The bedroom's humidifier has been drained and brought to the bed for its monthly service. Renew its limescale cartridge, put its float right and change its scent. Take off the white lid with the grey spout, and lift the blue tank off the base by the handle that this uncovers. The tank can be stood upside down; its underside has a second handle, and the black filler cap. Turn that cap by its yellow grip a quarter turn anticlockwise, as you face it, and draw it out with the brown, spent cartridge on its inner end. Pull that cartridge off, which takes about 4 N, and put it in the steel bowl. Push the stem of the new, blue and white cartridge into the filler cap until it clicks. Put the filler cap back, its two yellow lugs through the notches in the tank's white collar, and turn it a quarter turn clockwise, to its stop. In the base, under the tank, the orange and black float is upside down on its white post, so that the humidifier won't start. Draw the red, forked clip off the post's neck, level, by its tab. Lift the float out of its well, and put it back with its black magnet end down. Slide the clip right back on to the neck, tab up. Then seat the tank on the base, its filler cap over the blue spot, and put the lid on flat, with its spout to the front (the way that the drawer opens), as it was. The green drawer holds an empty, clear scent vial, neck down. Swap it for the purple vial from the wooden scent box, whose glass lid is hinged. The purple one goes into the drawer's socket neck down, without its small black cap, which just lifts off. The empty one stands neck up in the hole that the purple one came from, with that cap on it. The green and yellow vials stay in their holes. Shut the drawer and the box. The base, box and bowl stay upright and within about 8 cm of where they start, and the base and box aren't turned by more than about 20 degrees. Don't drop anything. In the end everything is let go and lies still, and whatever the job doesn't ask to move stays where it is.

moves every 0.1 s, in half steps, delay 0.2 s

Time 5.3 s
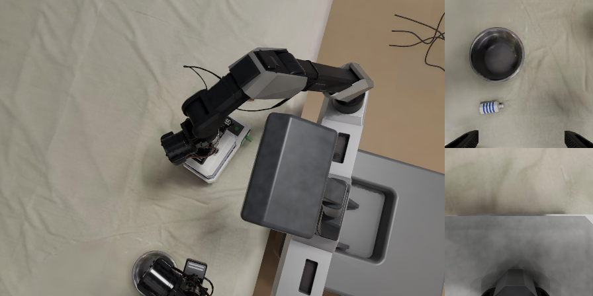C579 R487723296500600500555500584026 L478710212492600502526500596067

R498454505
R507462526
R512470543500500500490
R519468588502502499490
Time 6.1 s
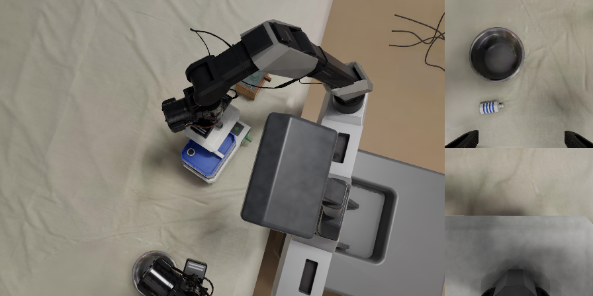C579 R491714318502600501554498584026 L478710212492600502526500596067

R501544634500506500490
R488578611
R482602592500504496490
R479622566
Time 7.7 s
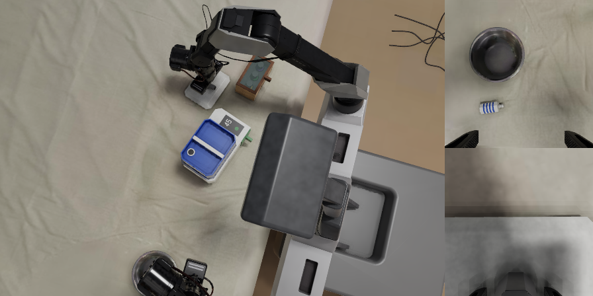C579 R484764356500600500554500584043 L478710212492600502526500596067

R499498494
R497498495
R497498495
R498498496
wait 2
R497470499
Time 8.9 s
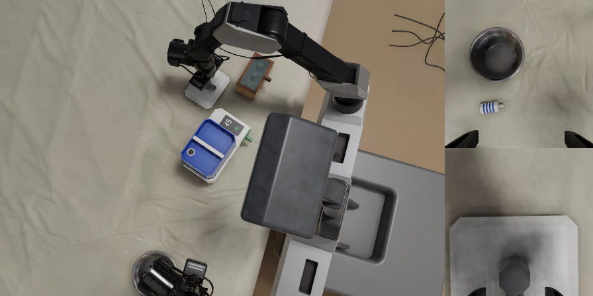C579 R484749355501600500555499583043 L478710212492600502526500596067

R509384404497494504494
R517408381499494503494
R523440359497492499493
R526460353497492499500
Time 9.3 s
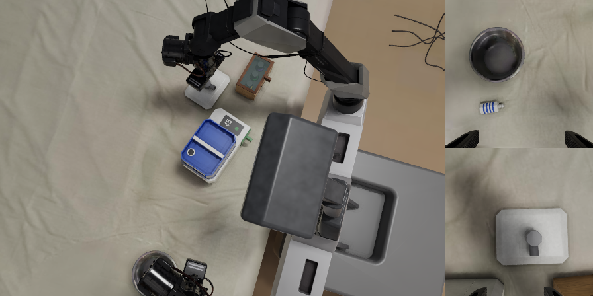C579 R486727340499600501556500583038 L478710212492600502526500596067

R524472352498492501500
R524474352498492501500
R522478353496492502495
R521480356497492499495
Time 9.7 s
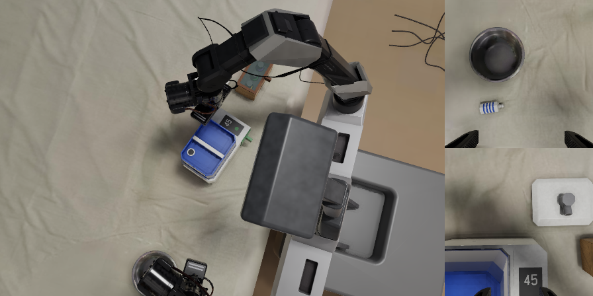C579 R490720313499600500556501583035 L478710212492600502526500596067

R518488396499496498500
R515496432501498497500
R511502474
R501500490
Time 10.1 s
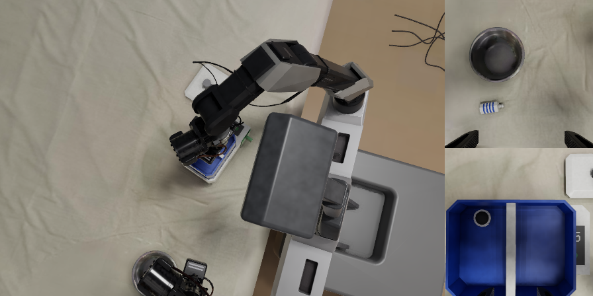C579 R494717293500600499555501583031 L478710212492600502526500596067

hold
hold
hold
hold
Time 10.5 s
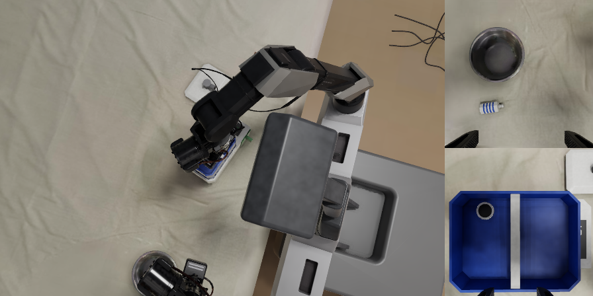C579 R494717292500600500555500583031 L478710212492600502526500596067

R487522509502500499500
R471542523
R465560528
R469566531
R486560517
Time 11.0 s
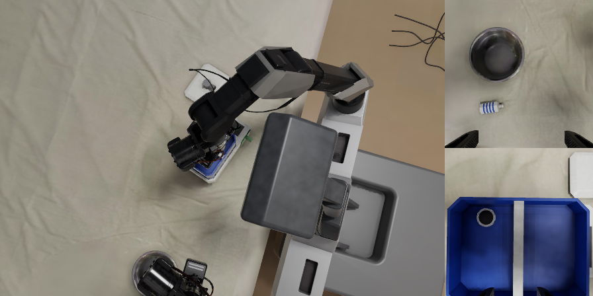C579 R489723294499600500554500584031 L478710212492600502526500596067

R499554507
R503530501
R497508499
R496498500
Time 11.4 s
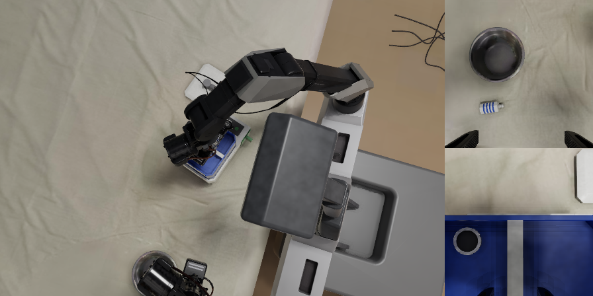C579 R488732296500600501555499584031 L478710212492600502526500596067

hold
R501502502498500501469
R500502500498500501469
R501502502498500501482
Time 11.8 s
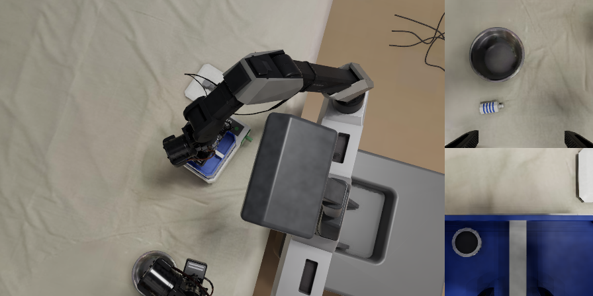C579 R487732296500600501555499584018 L478710212492600502526500596067

R498500501498500501491
R498500501500500500491
R498500501500500500491
hold
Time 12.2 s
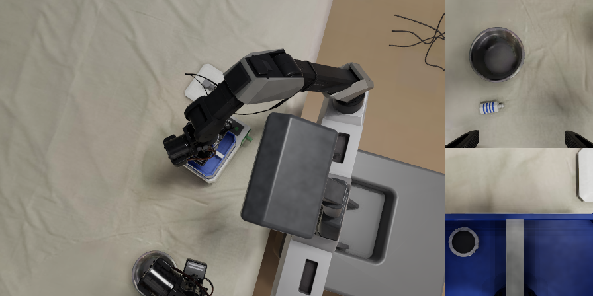C579 R487732296500600501555500584010 L478710212492600502526500596067

R496484500 L497480506504500500500
R497468499498502501491 L492460511509500500500
R494444497 L491464516515500499500
R490424494497500506491 L494480515516500496500
R494416497488500511491 L492492523525498491492
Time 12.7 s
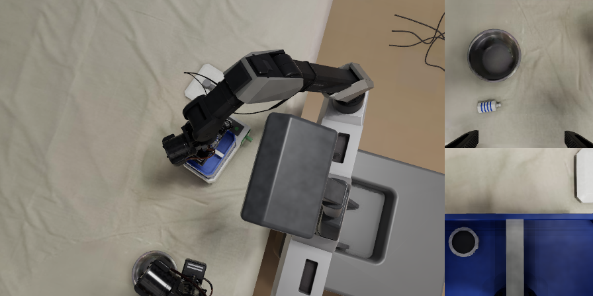C579 R487729297501600501555498583010 L478705214493599508527494596067

R503416501479498512491 L486492537536498487492
R512436509463494516491 L477492549549498485489
R512456514451494523491 L473494558557498483492
R499468514447498524491 L474496560558498482489
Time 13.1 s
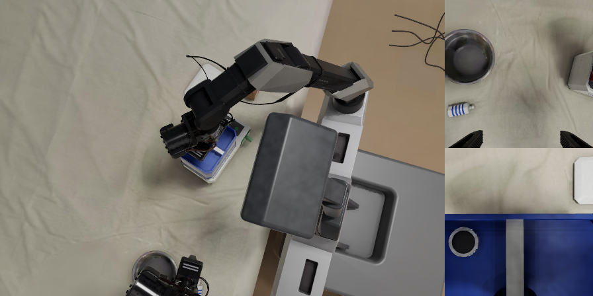C579 R488716295496599486551515585010 L477702222503594533526467591057

R481468506446498527491 L476498561557500480492
R463472500444496531491 L478500560556500478489
R463480500441496530491 L479502562556502478493
R463482500440496528491 L482502562556502478489
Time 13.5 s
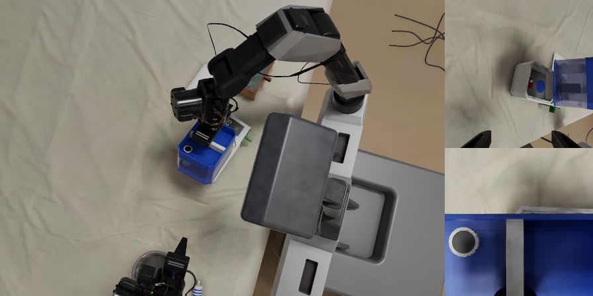C579 R486712294483584449542553574010 L474699236515570570520429567043

R464482497440494528491 L485504563558502477492
R464484497438494529491 L488504561557502475489
R465488494438494529491 L492506559554502475493
R469496494441492526491 L495506549543502483493
